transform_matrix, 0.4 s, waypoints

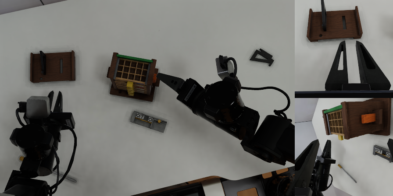R 310 -76 149, 66 50 -56, -33 -47 -82, 96. L 370 201 72, 87 -22 -43, -25 -97 0, 17. Camera 160 20 839, 19 -5 -98, -24 -97 0
right matrix: 0.672 -0.328 0.664 0.310 -0.725 -0.472 0.501 -0.076 0.149 -0.818 -0.555 0.149; gripper: 0.096
left matrix: 0.419 -0.249 0.873 0.370 -0.108 -0.968 -0.225 0.201 0.901 0.000 -0.433 0.072; gripper: 0.017

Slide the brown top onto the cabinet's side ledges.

left matrix: 0.477 -0.194 0.857 0.403 -0.095 -0.981 -0.169 0.233 0.874 -0.001 -0.486 0.054
